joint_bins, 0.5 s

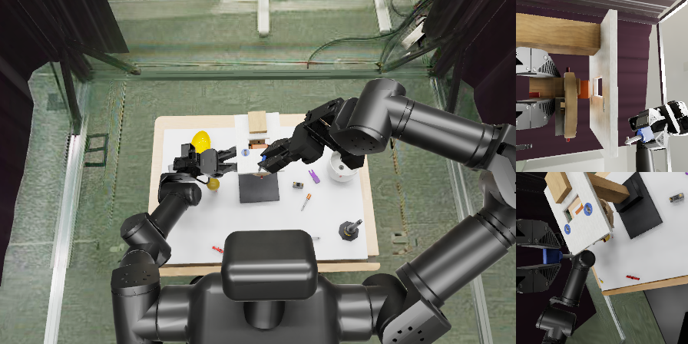R joints -132 -48 112 -115 65 -54 -13, 355 -18 429, 2 62 -79, -93 30 21, 23. L joints -35 18 -56 -42 68 -41 -82, 442 3 251, 4 -94 34, -100 -5 0, 28. Camera 3 16 1334, 34 -1 -94, -2 -100 1

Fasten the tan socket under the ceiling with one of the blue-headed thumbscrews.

136 171 123 160 212 142 61 24 128 128 128 128 128 128 128 33
